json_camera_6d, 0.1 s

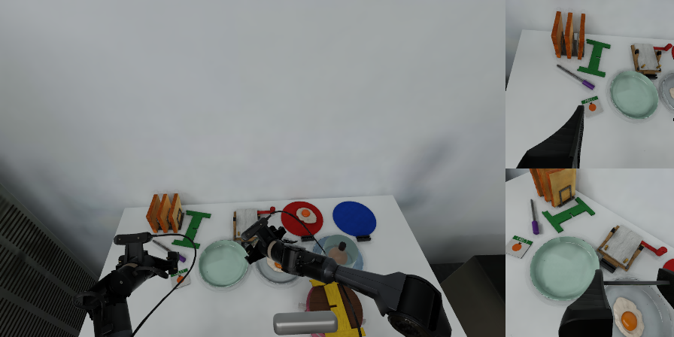R 10 224 855, -41 2 91, 76 -55 35, 61. L -259 242 732, 8 4 100, 99 -9 -7, 99. Camera 959, -2 -70 -71
{"right": {"position": [0.010, 0.224, 0.855], "rotation": [-0.510, -0.834, -0.209, 0.756, -0.551, 0.354], "gripper": 0.061}, "left": {"position": [-0.259, 0.242, 0.732], "rotation": [-0.091, -0.995, 0.043, 0.993, -0.094, -0.074], "gripper": 0.099}}

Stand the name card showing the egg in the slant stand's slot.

{"right": {"position": [0.003, 0.218, 0.871], "rotation": [-0.449, -0.887, -0.107, 0.831, -0.459, 0.315], "gripper": 0.020}, "left": {"position": [-0.293, 0.245, 0.749], "rotation": [-0.082, -0.997, 0.001, 0.995, -0.082, 0.058], "gripper": 0.099}}
